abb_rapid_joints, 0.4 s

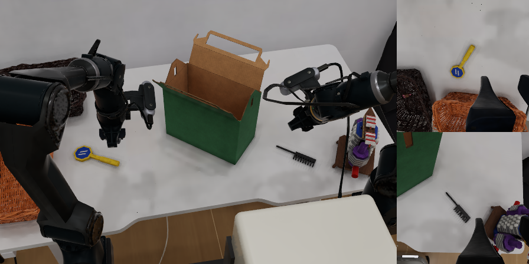R joints 56 70 -24 -53 51 75, 214 -235 242, 56 -22 -80, 16 -92 36, 44. L joints -23 85 -46 11 44 60, 267 225 218, 21 4 -98, -98 6 -21, 40. Camera -399 157 989, 63 -12 -77, -19 -98 0
T_ROB_R: MoveAbsJ [55.6,70.0,-24.4,-52.8,51.3,74.6], vmax, fine, tool0;
T_ROB_R: g_MoveTo 44.1;
T_ROB_L: MoveAbsJ [-22.8,84.9,-45.8,10.7,43.6,60.4], vmax, fine, tool0;
T_ROB_L: g_MoveTo 40.2;

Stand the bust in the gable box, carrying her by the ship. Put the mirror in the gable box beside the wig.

T_ROB_R: MoveAbsJ [42.3,63.0,-19.7,-51.6,44.0,74.6], vmax, fine, tool0;
T_ROB_R: g_MoveTo 45.2;
T_ROB_L: MoveAbsJ [-25.0,96.3,-44.5,23.7,37.6,58.1], vmax, fine, tool0;
T_ROB_L: g_MoveTo 39.8;
